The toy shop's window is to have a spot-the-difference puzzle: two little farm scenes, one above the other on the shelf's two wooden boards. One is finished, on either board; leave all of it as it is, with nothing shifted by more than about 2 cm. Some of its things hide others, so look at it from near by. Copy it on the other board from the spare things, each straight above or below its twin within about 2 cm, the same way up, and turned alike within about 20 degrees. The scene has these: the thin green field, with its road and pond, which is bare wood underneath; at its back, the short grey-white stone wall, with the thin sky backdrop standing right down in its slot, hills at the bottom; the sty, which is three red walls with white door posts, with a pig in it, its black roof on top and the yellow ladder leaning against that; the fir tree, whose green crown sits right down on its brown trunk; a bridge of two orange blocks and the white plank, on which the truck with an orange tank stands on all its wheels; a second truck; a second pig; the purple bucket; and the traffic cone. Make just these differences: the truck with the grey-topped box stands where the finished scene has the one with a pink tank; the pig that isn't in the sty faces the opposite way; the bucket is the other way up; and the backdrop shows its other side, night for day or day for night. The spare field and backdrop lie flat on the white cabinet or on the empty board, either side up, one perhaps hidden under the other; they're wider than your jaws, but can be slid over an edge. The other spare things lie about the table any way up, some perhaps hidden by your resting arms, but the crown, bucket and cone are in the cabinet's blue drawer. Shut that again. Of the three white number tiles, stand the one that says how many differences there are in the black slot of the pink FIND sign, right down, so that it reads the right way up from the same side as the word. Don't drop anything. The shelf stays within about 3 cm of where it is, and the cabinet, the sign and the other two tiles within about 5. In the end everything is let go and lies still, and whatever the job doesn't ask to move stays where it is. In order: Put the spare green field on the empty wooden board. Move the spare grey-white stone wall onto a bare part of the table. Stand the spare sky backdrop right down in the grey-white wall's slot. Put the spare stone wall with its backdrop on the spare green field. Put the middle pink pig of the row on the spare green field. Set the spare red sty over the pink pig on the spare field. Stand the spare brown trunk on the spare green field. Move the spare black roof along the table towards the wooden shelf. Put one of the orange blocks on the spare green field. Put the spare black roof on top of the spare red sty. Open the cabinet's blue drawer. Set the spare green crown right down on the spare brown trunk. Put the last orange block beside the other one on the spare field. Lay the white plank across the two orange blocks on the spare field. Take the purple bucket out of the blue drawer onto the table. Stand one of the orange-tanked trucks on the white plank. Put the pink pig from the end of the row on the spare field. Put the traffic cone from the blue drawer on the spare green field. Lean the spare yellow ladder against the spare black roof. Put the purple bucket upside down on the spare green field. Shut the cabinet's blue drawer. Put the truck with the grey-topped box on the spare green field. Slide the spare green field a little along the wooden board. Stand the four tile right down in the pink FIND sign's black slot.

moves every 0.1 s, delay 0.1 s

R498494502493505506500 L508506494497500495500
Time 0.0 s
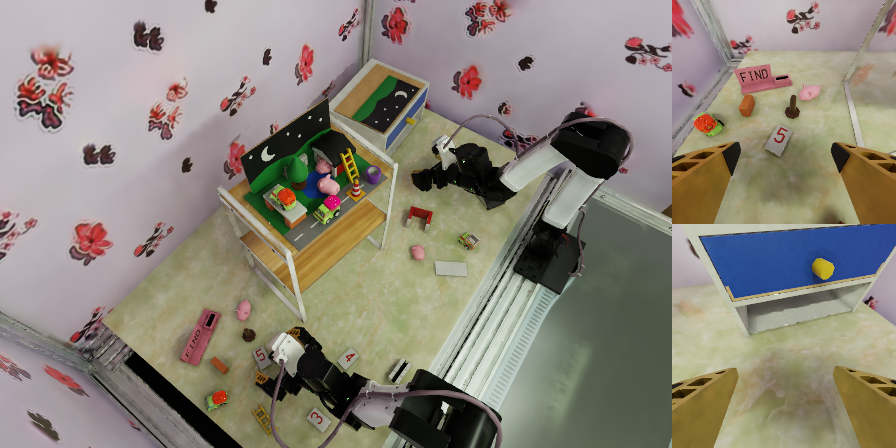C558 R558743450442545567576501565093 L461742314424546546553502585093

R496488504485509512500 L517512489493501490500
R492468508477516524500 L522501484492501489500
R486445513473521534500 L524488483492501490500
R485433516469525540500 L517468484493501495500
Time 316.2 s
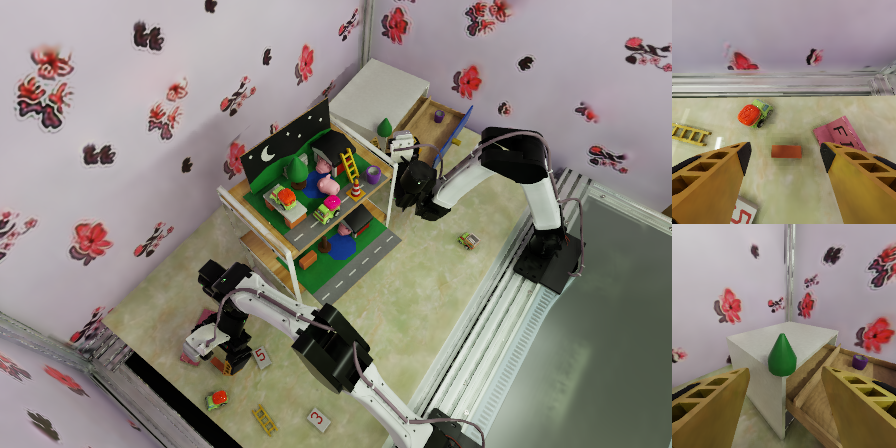C558 R531714449484493599599498516069 L429743309458571443420500560071

R496494501501499503500
R496495501501499502500
R497496500
R497497500
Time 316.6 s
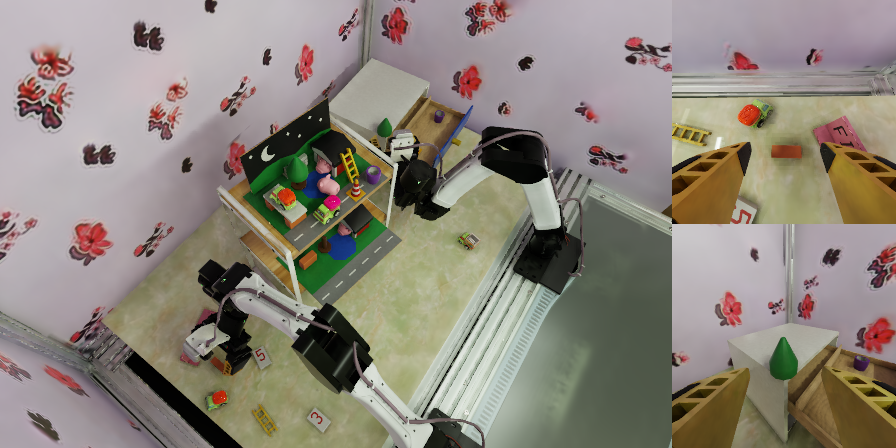C558 R531712449485492598599500516069 L429743309458571443420500560071

R498499500
R498500500
hold
hold
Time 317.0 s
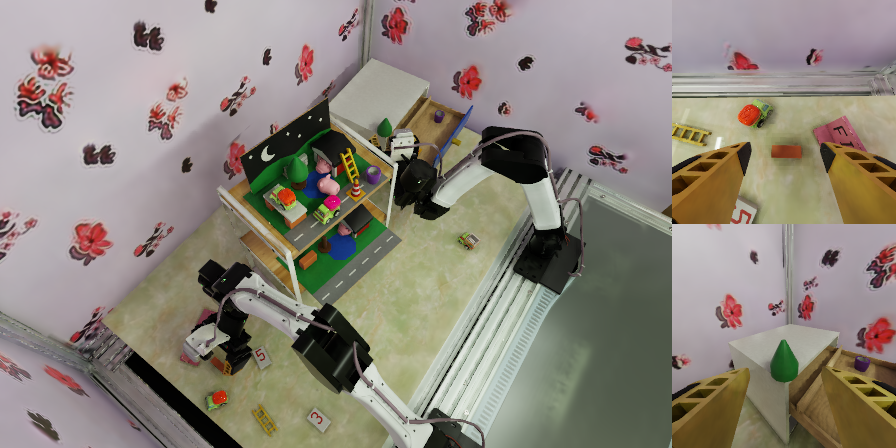C558 R531712449485492598599501516069 L429743309458571443420500560071

R498501500
hold
hold
hold
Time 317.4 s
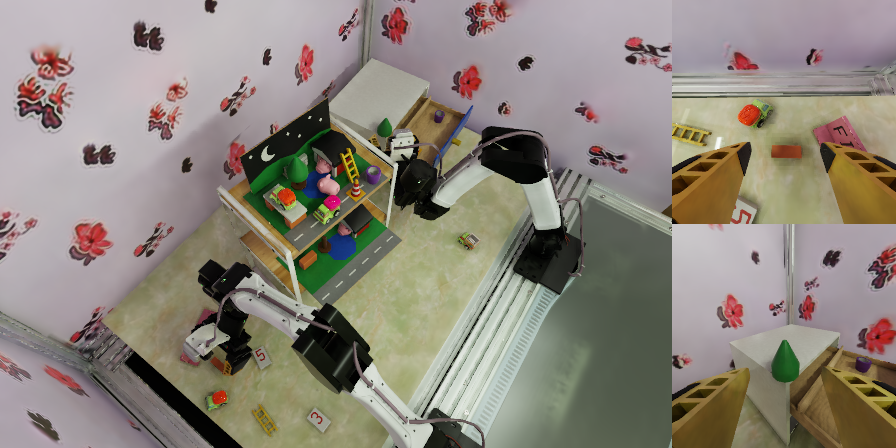C558 R530712449484491598599501516069 L429743309458571443420500560071

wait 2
R499501504
R497502508500499500500
R495504517
R495506526
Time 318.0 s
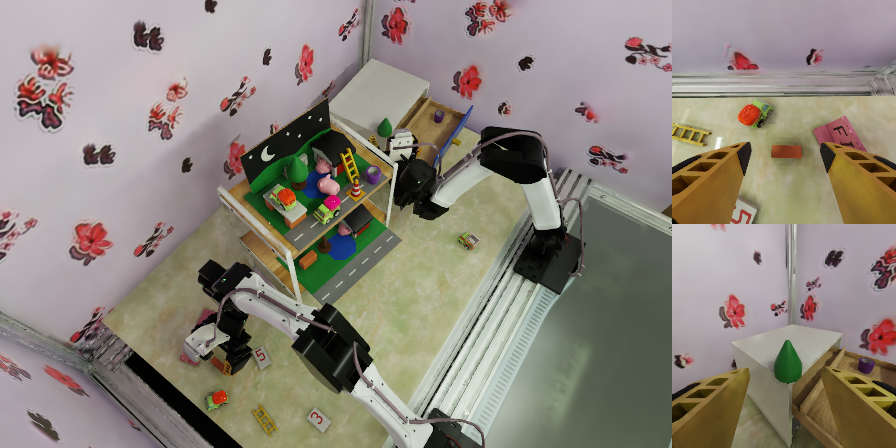C558 R529712450483491598598501517069 L429743309458571443420500560071

R496508530
R497509528
R498508520
R498507513499500499500
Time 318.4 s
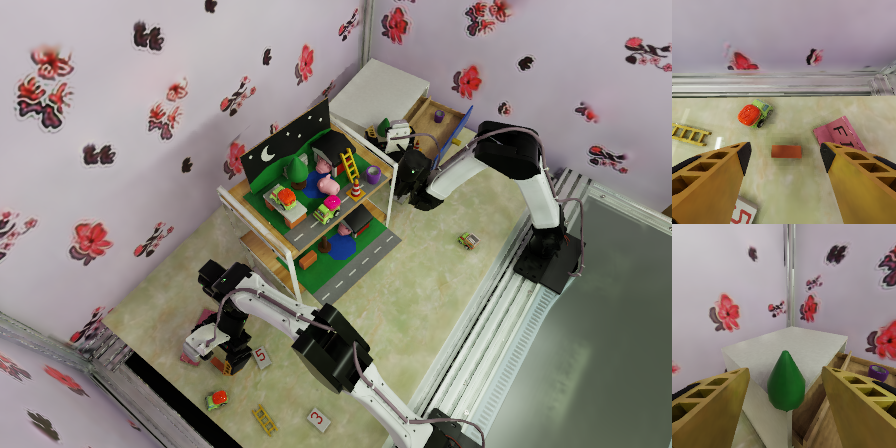C558 R529713459484490598599501516069 L429743309458571443420500560071

R499506507
R499505504
R501504504
R501503504
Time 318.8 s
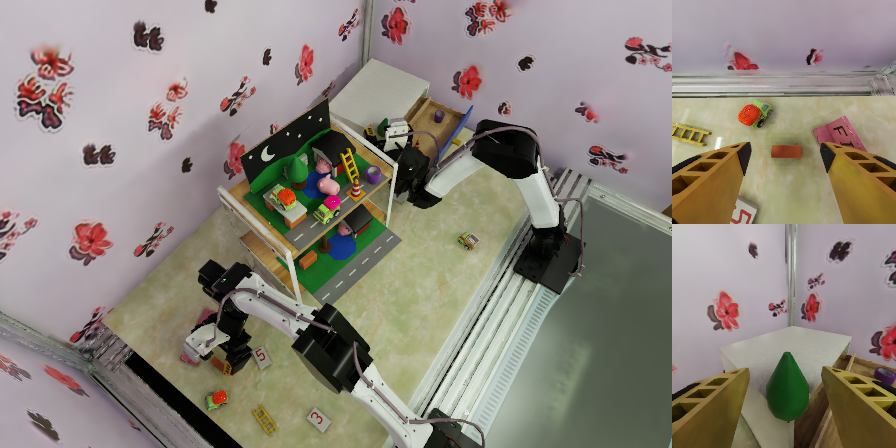C558 R528713460483490598599500517069 L429743309458571443420500560071

R502503504
R502503504
R502503503
R501502502
hold
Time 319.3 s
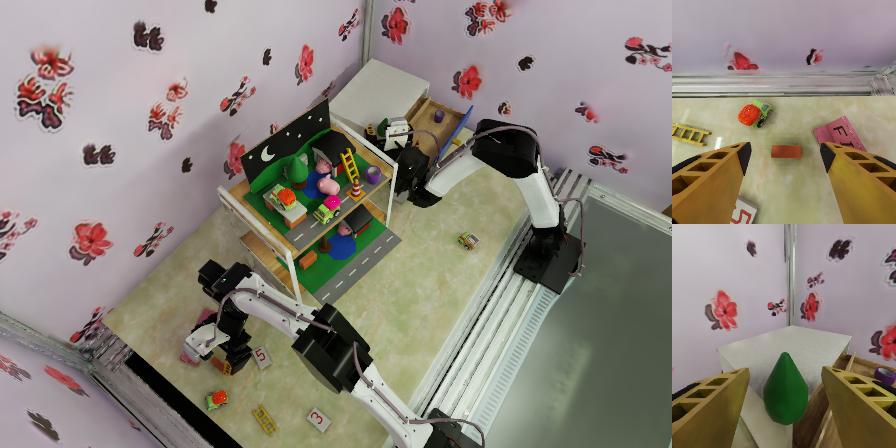C558 R528714461484491598599500516069 L429743309458571443420500560072

hold
hold
hold
hold
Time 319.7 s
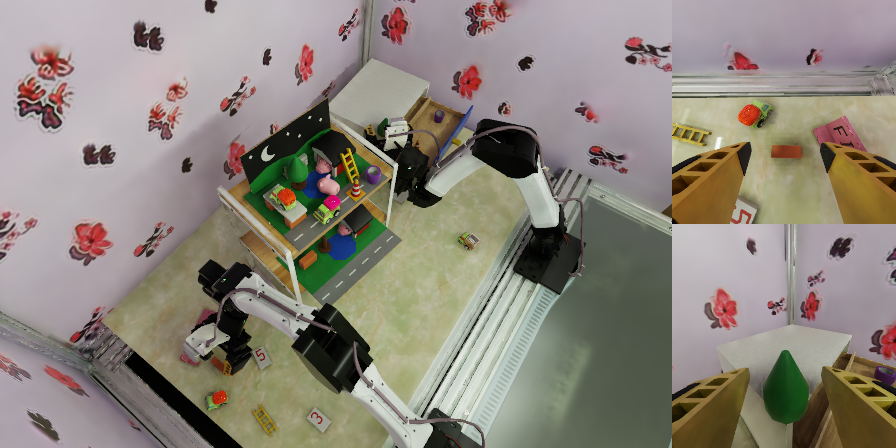C558 R528714461484491598599500517069 L429743309458571443420500560072

R500499500500500500460
R500499500500500500460
R500499500500500500478
R500499500500500500490
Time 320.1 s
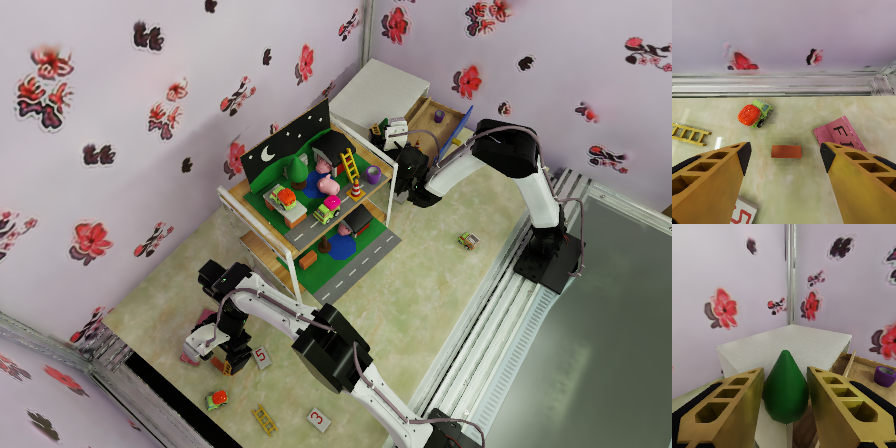C558 R528714461484491598599500517040 L429743309458571443420500560072

R500499500500500500490
R500499500500500500490
R499490496500499500490
R497480492501498499490
R502477482500497498490
R507474472500496497490
R511466451501492502490
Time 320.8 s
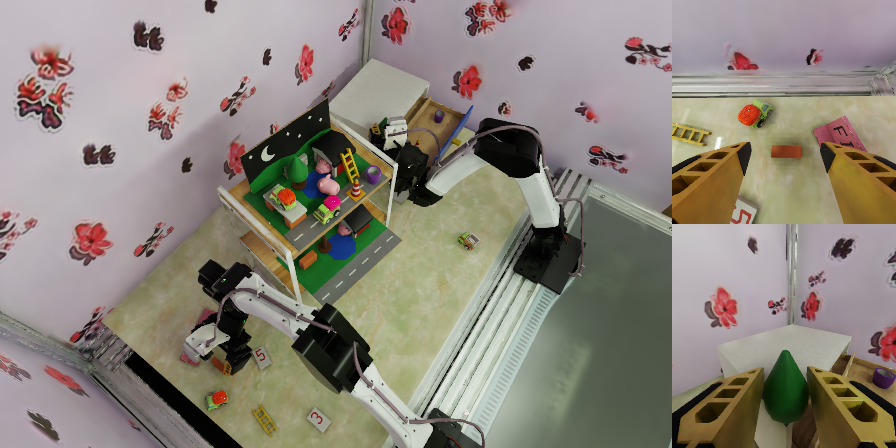C558 R528713460483492598598498517040 L429743309458571443420500560072

R512463433502488506490
R515468422502484505490
R519472419501483505490
R527476422501483505490
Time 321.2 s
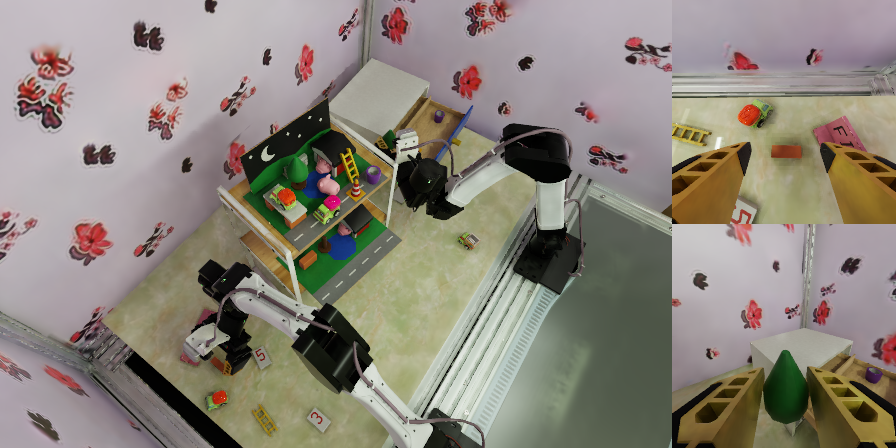C558 R529706440466492594594498534040 L429743309458571443420500560072

R531479425500483505490
R533484429500482504490
R534487433500481503490
R526491435502480500490
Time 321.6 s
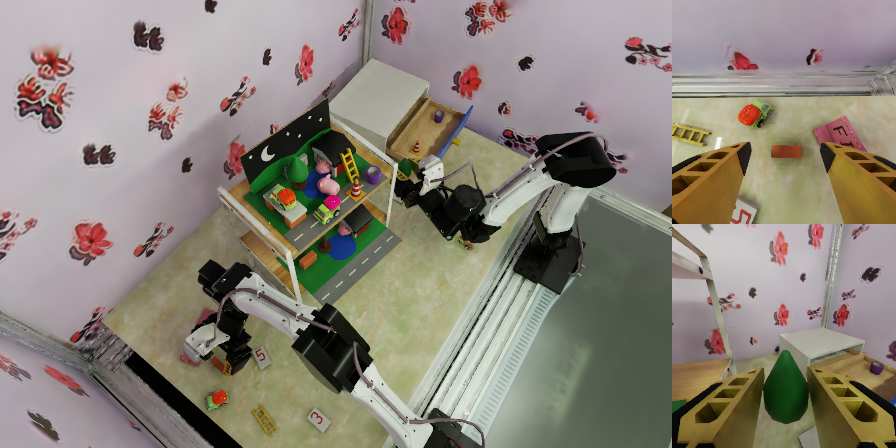C558 R536702414445491583583498556040 L429743309458571443420500560072

R518495435503478497490
R500488436503482497490
R487482437502485498490
R470477442502492498490
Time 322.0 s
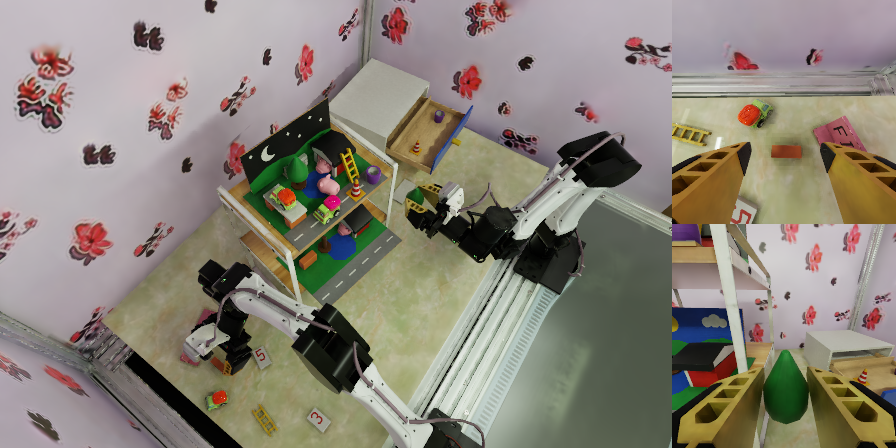C558 R538700391426491566567496574040 L429743309458571443420500560072

R459477446502497498490
R451488455504503495490
R449495462505507493490
R451497474502512496490
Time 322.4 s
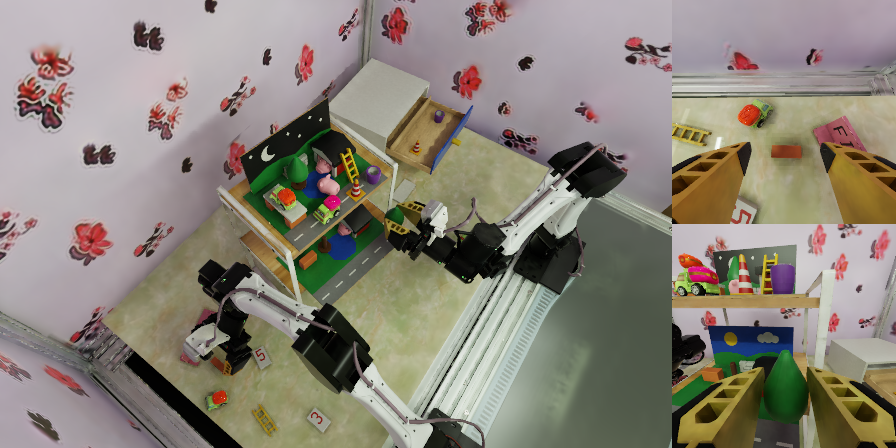C558 R522691374422489562563498578040 L429743309458571443420500560072

R454497482500515499490
R461503487498516500490
R466508490497516500490
R475512493495515501490
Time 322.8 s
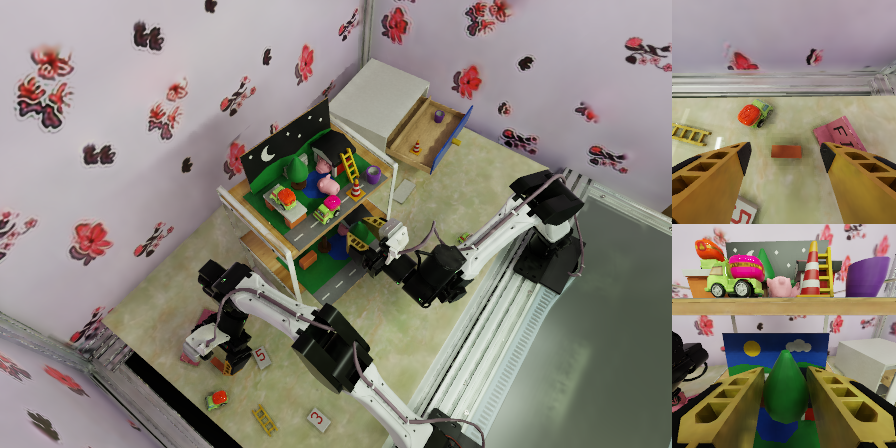C558 R505691365430489571571499570040 L429743309458571443420500560072

R480513496494514502490
R486526497496511499490
R489537498499508496490
R493522500501504495490
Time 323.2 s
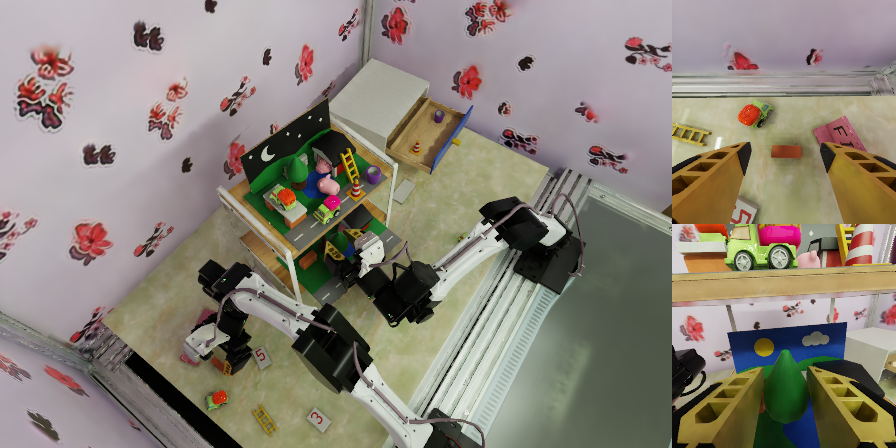C558 R496695362439490578578504562040 L429743309458571443420500560072

R495499501502501497490
R499486502
R500485501
R501488500
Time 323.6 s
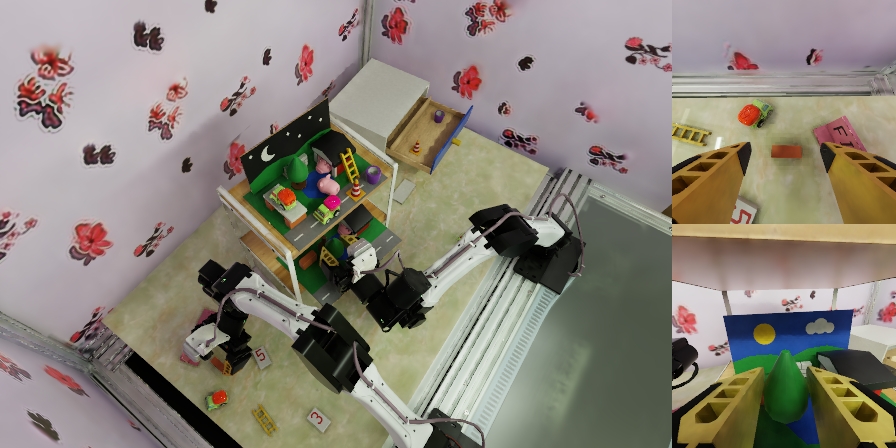C558 R494700362440491580580501560040 L429743309458571443420500560072

R501487500
R501487500
R501487500
R501487500
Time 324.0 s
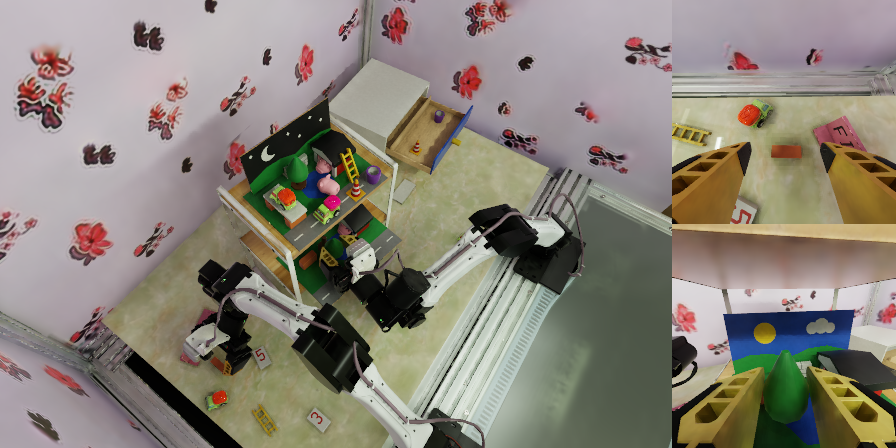C558 R494700362440492580580500560040 L429743309458571443420500560072

R502488500
R501491500
R500495499
R500499499
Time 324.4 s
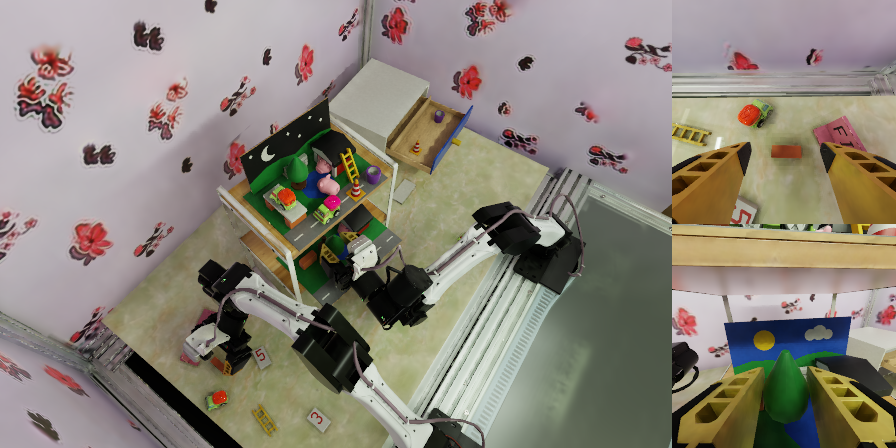C558 R494697362440491580580501560040 L429743309458571443420500560072

hold
R500502499
R500502499
R500503499
R500503499
R500503499
R500503499
R500503499
R500503500
R500502500
R500503499
R500502500
R500502500
R500503500
R498502500
R497503500500499500490
R493503505
R490504509501499500490
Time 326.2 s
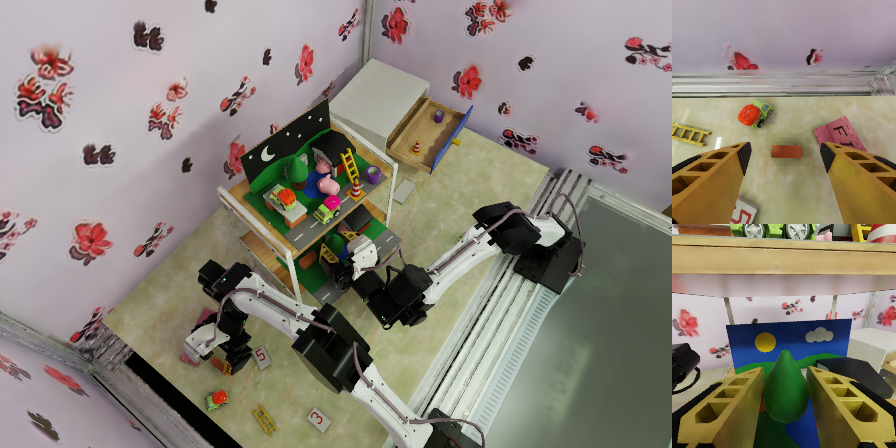C558 R494696362440491579579501561040 L429743309458571443420500560072

R488504515
R488504518
R489499517
R490493514
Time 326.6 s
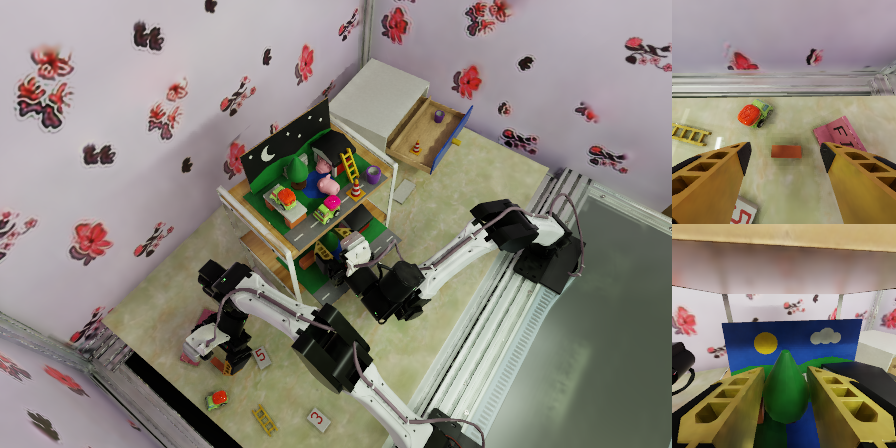C558 R491698365439490579579499561040 L429743309458571443420500560072

R493492511499500502490
R495490509498501503490
R498488508497501504490
R499488507497501504490
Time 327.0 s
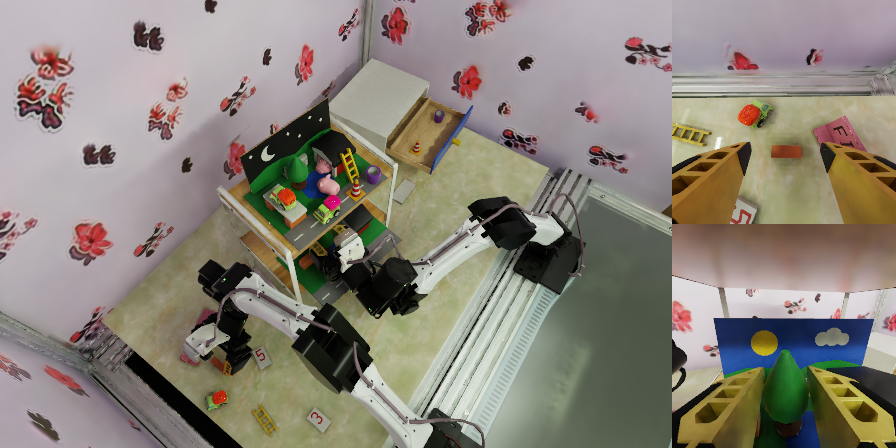C558 R488699368438490578579496561040 L429743309458571443420500560072

R500494506497501504490
R501500506498501504490
R501500506498502504490
R501500506498502504490
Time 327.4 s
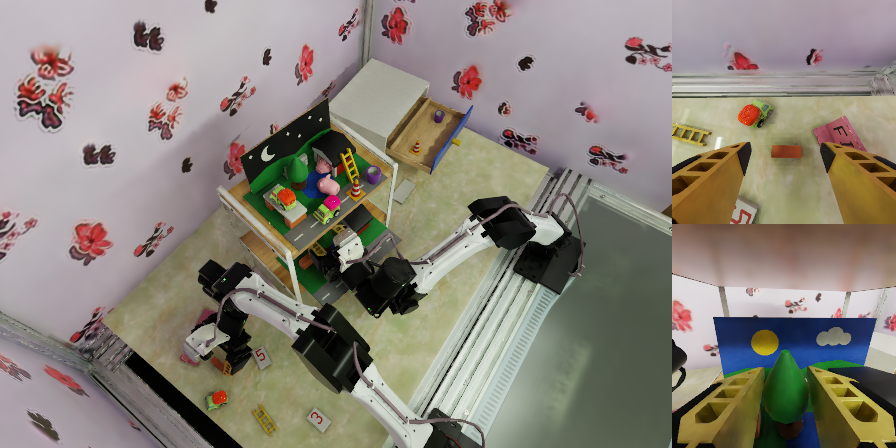C558 R488699368438491578579496562040 L429743309458571443420500560072

R501500506498502503490
R501501506498502503490
R501501506498502503490
R501501506498502503490
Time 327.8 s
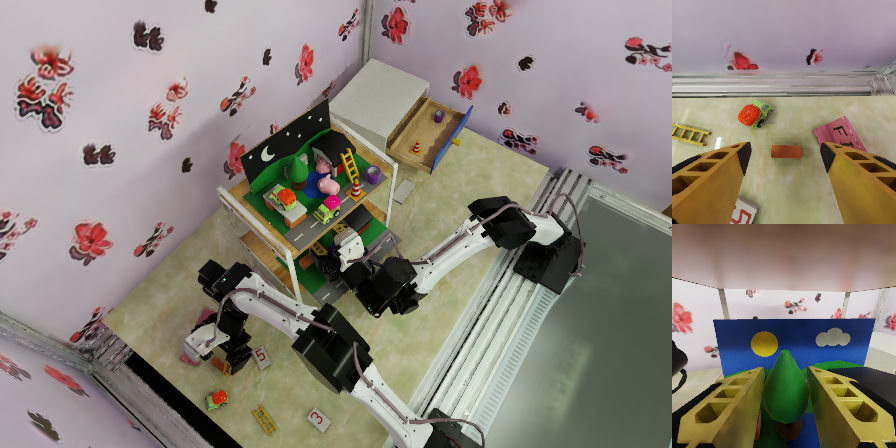C558 R488699368438490578579497562040 L429743309458571443420500560072

R501502505498502502490
R500502503
R500503502
R500503501
